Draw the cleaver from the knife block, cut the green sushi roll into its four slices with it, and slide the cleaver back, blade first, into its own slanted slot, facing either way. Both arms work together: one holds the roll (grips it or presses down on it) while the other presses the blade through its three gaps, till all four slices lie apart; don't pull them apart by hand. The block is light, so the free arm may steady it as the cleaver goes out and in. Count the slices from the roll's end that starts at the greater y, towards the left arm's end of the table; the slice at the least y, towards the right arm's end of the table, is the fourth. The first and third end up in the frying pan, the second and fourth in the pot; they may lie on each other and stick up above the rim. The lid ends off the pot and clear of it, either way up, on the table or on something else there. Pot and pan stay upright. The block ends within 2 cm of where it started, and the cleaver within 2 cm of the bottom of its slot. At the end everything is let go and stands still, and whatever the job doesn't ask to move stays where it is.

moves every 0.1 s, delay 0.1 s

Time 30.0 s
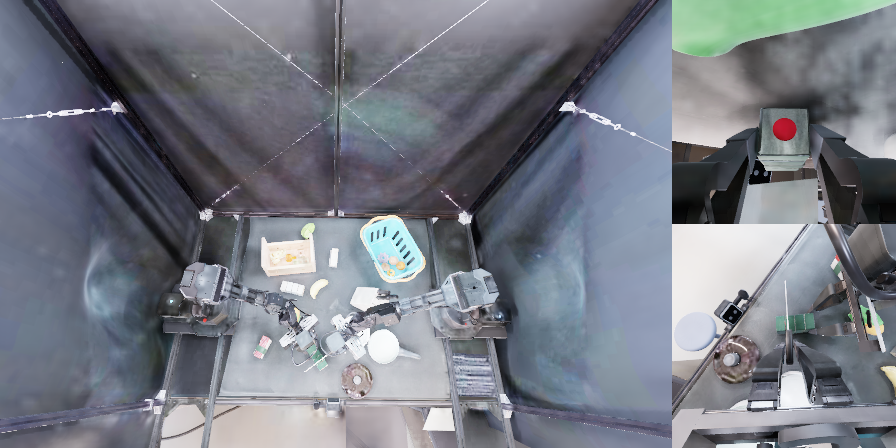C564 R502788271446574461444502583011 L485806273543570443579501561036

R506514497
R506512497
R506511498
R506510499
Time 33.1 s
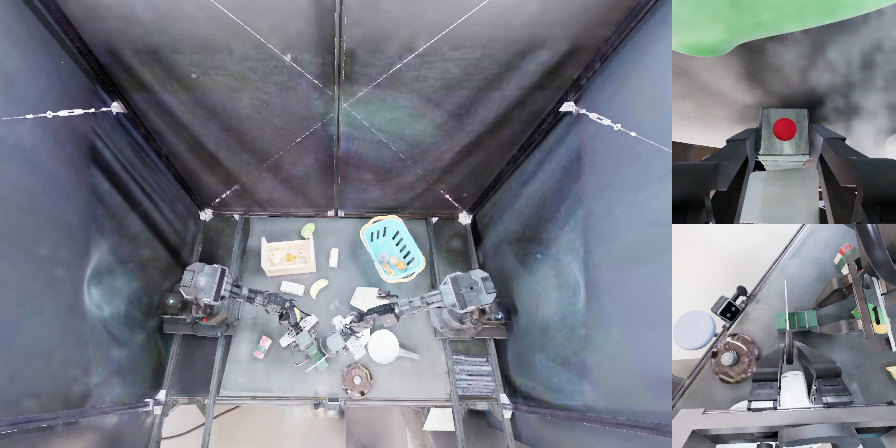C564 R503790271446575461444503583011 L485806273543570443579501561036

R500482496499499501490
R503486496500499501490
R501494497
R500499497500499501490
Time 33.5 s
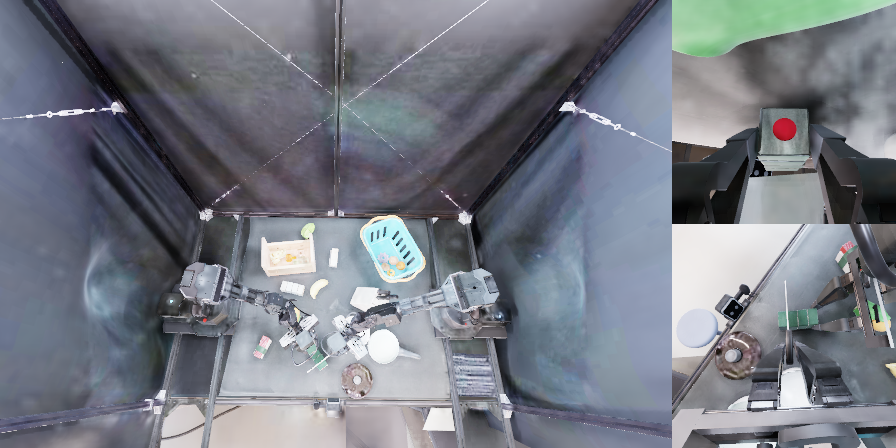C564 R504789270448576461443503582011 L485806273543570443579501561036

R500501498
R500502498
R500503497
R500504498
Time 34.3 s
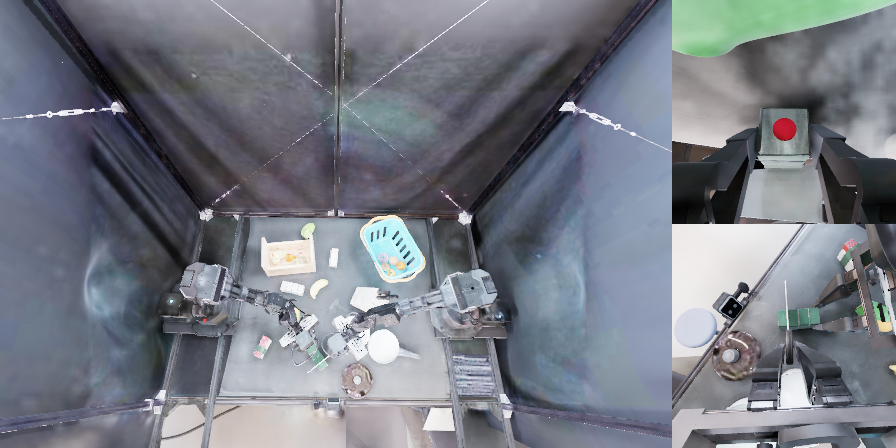C564 R504791270447575461443503582011 L485806273543570443579501561036

R500501497
R500500499
R500500500
hold
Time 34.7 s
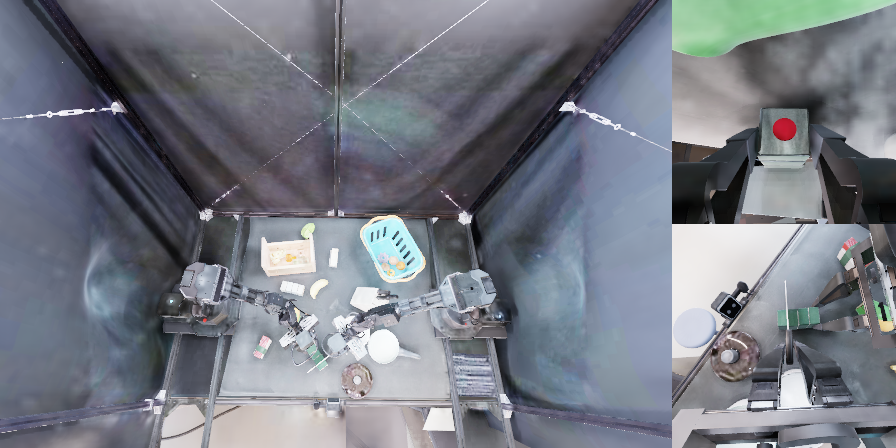C564 R504792270447575461443503582011 L485806273543570443579501561036

hold
hold
hold
R499504499
R499507500
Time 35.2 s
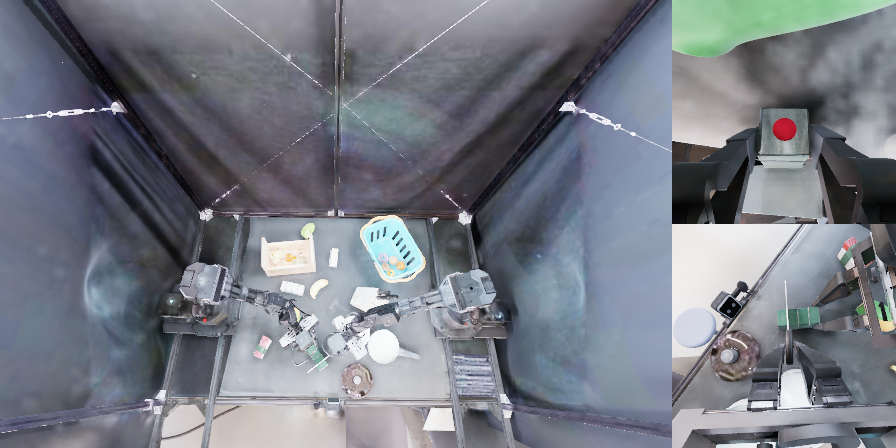C564 R504792270447575460443503582011 L485806273543570443579501561036

R499506500
R500507501
R500508502
R500509501
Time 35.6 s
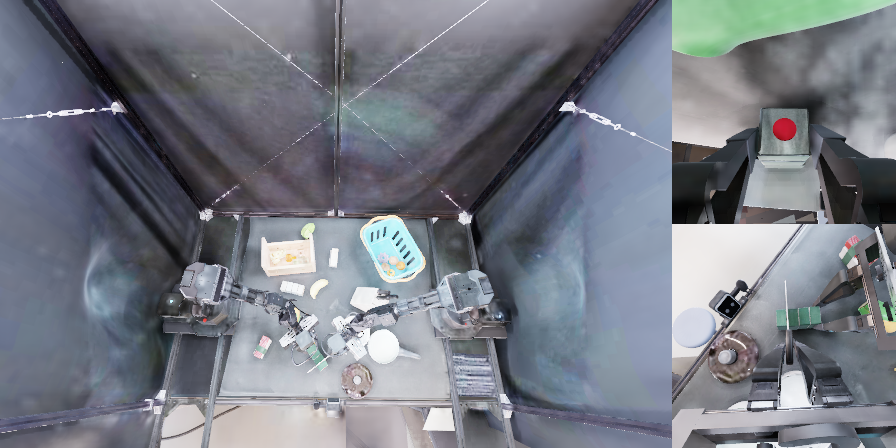C564 R504794270448575460442503581011 L485806273543570443579501561036

R500509501
R499507502
R500506502
R500504502
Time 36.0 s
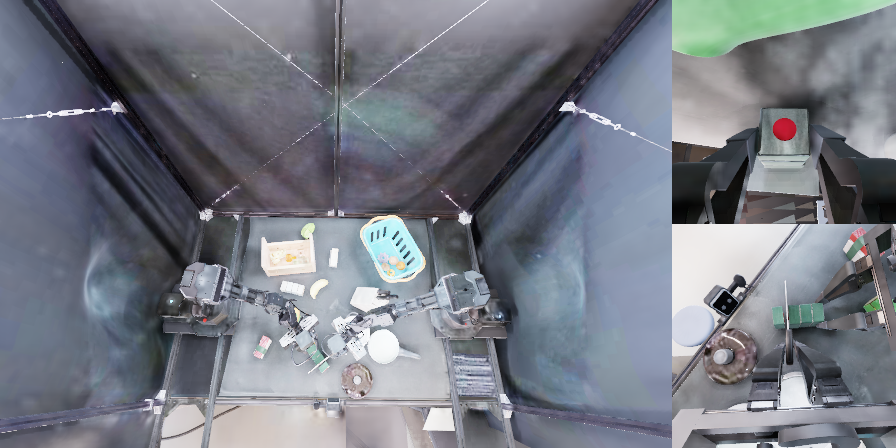C564 R504797270448575460442503581011 L485806273543570443579501561036

hold
hold
hold
hold
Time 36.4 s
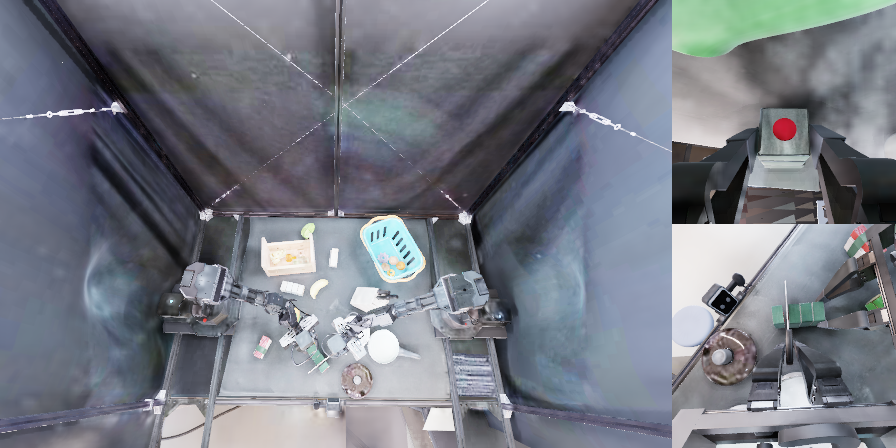C564 R504798270448575460442503582011 L485806273543570443579501561036

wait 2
R497481501500500502490
R494463500500500503490
R492452501500500504490
R490449501500499505490
R489465507501499503490
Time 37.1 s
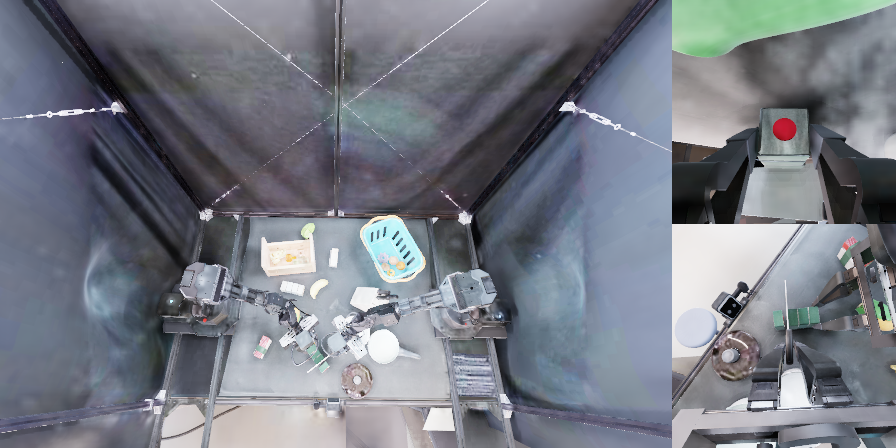C564 R504788271448575460443503582011 L485806273543570443579501561036

R486480513501498502490
R488495514501499501490
R490503511
R493504505
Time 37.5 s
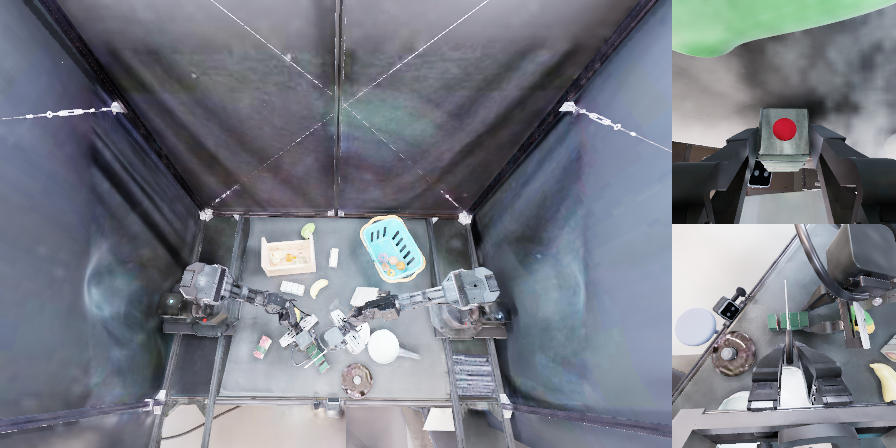C564 R502786276448576461442502581011 L485806273543570443579501561036

R495505500
R497506499
R497504498
R499505498
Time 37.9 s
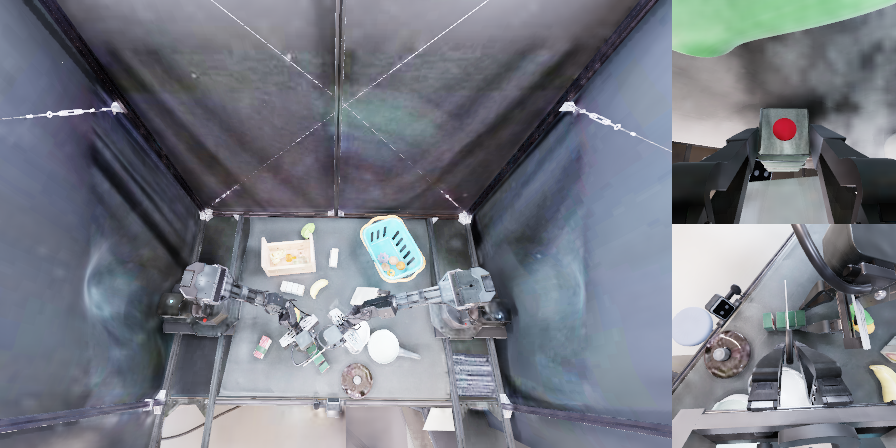C564 R501788276447575461442502581011 L485806273543570443579501561036

R500505498
R500506498
R500506498
R500507498
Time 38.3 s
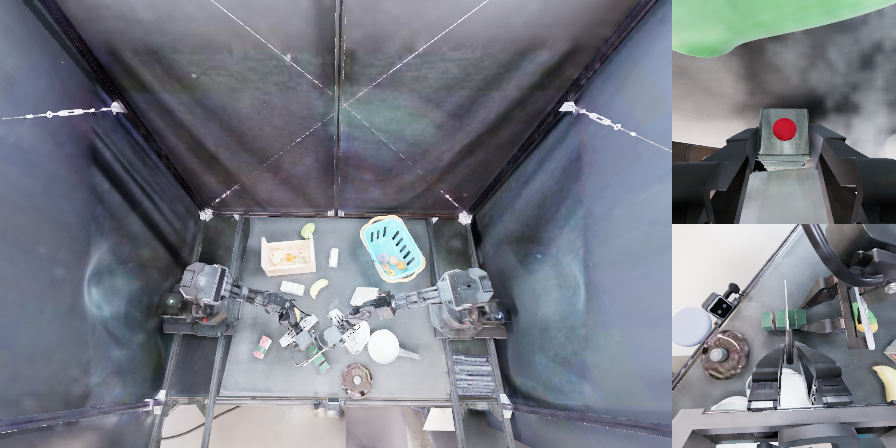C564 R501790276447575461442502581011 L485806273543570443579501561036

R499505499
R501506499
R502506499
R502505498
